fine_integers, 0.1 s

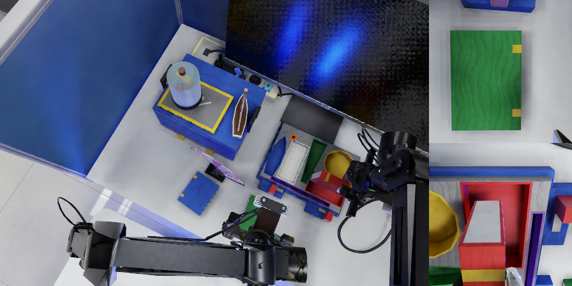R 401 -246 108, 0 9 -100, -100 3 0, 22. L 211 -90 87, 36 1 -93, 4 -100 1, 86. Camera 176 10 828, 25 12 -96, 42 -91 0
40143,-24597,10799,-21456,22073,1004,2194,21139,-9011,8749,30863,681,5815,8562

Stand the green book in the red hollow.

40171,-24582,10797,-21432,22074,992,1066,20674,-8740,8569,31019,520,5533,8720
